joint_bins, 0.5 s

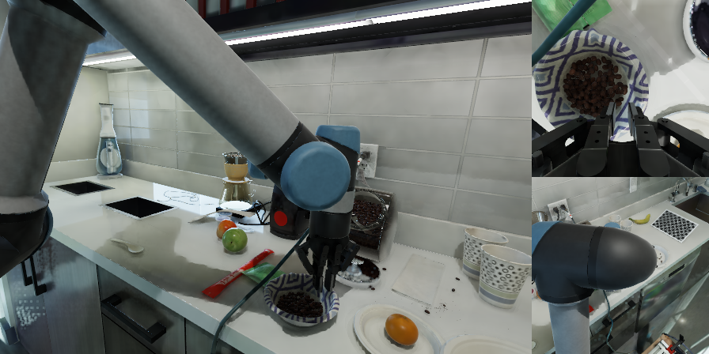R joints -229 -68 109 -131 -90 -94, 464 -333 72, 0 0 -100, 71 -71 0, 15. Camera 4 -458 378, 84 49 -21, 51 -86 4

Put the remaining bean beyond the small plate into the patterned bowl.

123 178 43 162 128 123 46
